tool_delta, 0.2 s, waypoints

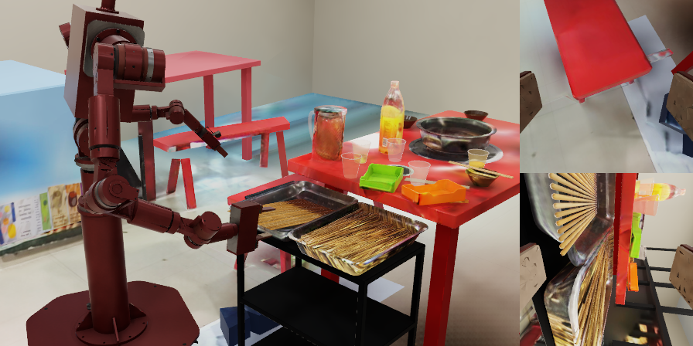R 25 751 1633, 70 16 70, 11 -99 11, 74. L -165 787 2434, 60 74 29, 39 4 -92, 74. Base. Camera 851, 0 34 94, 100 0 0

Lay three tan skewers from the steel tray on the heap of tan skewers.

R500500500500500500498 L500500500500500500500
